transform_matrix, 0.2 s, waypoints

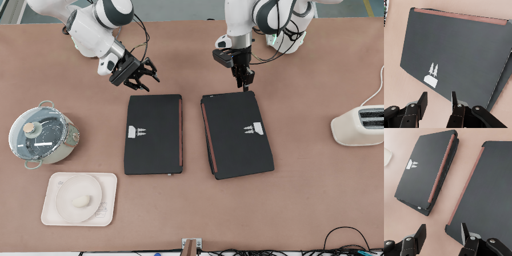R 369 -143 234, 20 58 -79, 46 -77 -44, 57. L 371 229 210, 51 16 -84, -75 -39 -53, 41. Camera 854 30 1052, -34 -1 -94, 1 100 -2
right matrix: 0.865 0.458 0.205 0.369 0.272 -0.771 0.575 -0.143 0.421 -0.442 -0.792 0.234; gripper: 0.057
left matrix: 0.417 -0.752 0.510 0.371 -0.906 -0.391 0.164 0.229 0.076 -0.531 -0.844 0.210; gripper: 0.041

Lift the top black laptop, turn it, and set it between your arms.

right matrix: 0.887 0.442 0.131 0.379 0.247 -0.696 0.675 -0.090 0.390 -0.566 -0.726 0.220
left matrix: 0.343 -0.749 0.567 0.353 -0.937 -0.314 0.152 0.215 0.064 -0.584 -0.810 0.176; gripper: 0.040
